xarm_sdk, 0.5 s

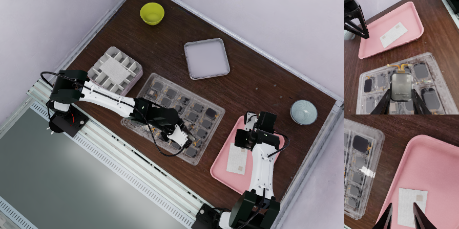R 319 -277 90, 12 25 -96, 45 -88 -17, 32. L 198 -96 101, 20 -73 -65, -92 8 -38, 33. Camera -17 -179 1175, 23 16 -96, 58 -81 0
right.set_servo_cartesian([319.3, -277.5, 90.4, -170.1, -12.8, 24.9])
right.set_gripper_position(292)
left.set_servo_cartesian([198.2, -96.4, 100.7, -149.9, -41.4, -115.8])
left.set_gripper_position(303)

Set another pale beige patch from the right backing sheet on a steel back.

right.set_servo_cartesian([316.6, -320.4, 48.0, -181.6, -5.1, 28.7])
left.set_servo_cartesian([179.5, -125.9, 70.9, -175.5, -36.3, -88.1])
left.set_gripper_position(208)
